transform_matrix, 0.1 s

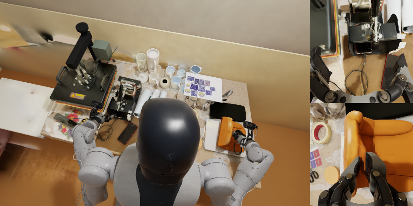R 297 -506 163, 69 15 -70, -10 -95 -30, 9. L 351 354 214, 79 -20 -58, -24 -97 1, 121. Camera -20 19 1212, 42 2 -91, 8 -100 2
right matrix: 0.713 -0.096 0.695 0.297 -0.273 -0.950 0.149 -0.506 0.646 -0.296 -0.704 0.163; gripper: 0.009
left matrix: 0.567 -0.240 0.788 0.351 -0.133 -0.971 -0.200 0.354 0.813 0.008 -0.583 0.214; gripper: 0.121

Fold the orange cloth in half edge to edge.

right matrix: 0.702 -0.101 0.705 0.294 -0.302 -0.938 0.167 -0.546 0.645 -0.330 -0.689 0.161; gripper: 0.000
